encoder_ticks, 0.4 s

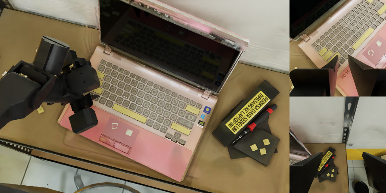R joints 0 71 73 -44 -1 0, 356 -311 263, 74 1 -67, 0 -100 -1, 85. L joints -11 91 54 -28 22 40, 336 178 70, 33 -44 -84, -83 -56 -3, 20. Camera 127 -4 877, 27 7 -96, 25 -97 0
2043,2859,2879,1548,2039,2050,85,1920,3078,2666,1733,2293,2507,20

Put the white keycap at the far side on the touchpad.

2043,2859,2879,1548,2039,2050,85,2111,3269,2801,1763,2258,2448,20
